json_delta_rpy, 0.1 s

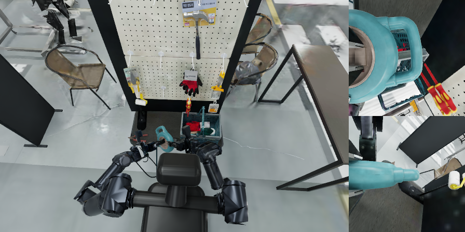R 408 47 236, 41 73 -55, 62 -67 -42, 43. L 417 117 209, 61 -68 -41, -19 -62 76, 26. Camera -101 -5 1374, 53 3 -85, 6 -100 0

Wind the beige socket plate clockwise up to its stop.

{"right": {"grip": 0.00}, "left": {"position": {"x": -1.4, "y": -1.9, "z": 1.4}, "rotation": {"roll": 7.3, "pitch": -7.5, "yaw": -5.2}, "grip": 0.00}}
